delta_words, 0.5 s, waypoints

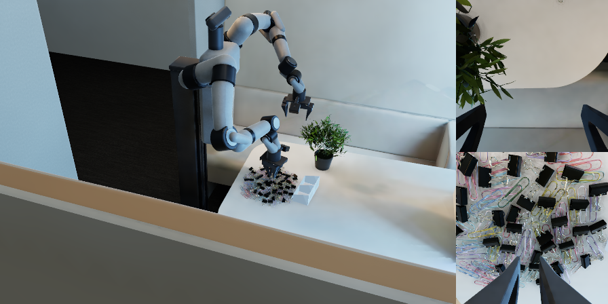R 190 1174 1542, 0 100 2, 83 1 -55, 17. L 310 1024 1786, -1 100 3, -95 -2 31, 89. Base. Camera 1248, 0 56 83, 100 0 0

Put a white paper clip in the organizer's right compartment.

R left 11 down 28 near 8 tipnear 1 cw 1 tipleft 1 open 1 L right 0 B500500500
